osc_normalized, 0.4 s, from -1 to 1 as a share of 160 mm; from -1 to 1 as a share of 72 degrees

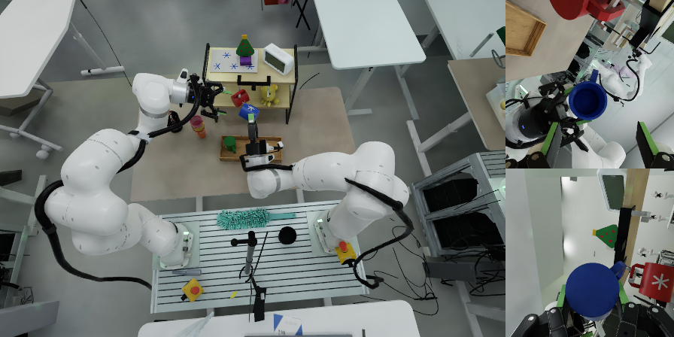R 410 -34 323, 88 1 47, 46 -14 -88, 60. L 446 54 368, -7 -92 -38, 55 -36 76, 80. Camera -149 -4 1176, 35 -2 -93, -9 -100 -2

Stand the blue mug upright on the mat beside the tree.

[0.018, -0.012, 0.120, -0.192, -0.099, 0.048, 0.51, -0.041, -0.094, 0.040, 0.112, 0.208, 0.049, -0.95]
